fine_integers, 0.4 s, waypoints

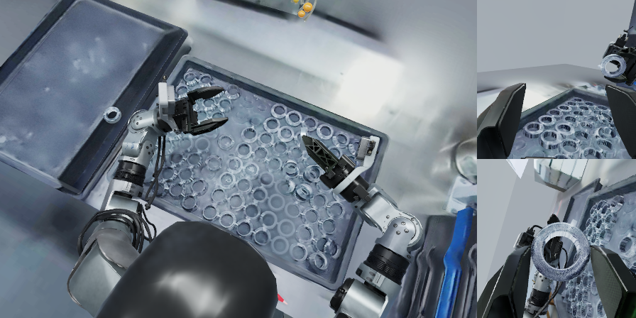R 352 -6 187, 32 95 1, 31 -10 -95, 43. L 343 177 179, 59 -76 29, -80 -60 7, 66. Camera 102 -3 710, 28 16 -94, 50 -87 0
35206,-648,18744,-15868,-51,-5167,4306,34261,17724,17906,13966,-6177,18071,6560

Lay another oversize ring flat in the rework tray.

36021,3367,21071,-14968,239,-4200,2458,35127,12750,20001,11531,-7174,18763,6636
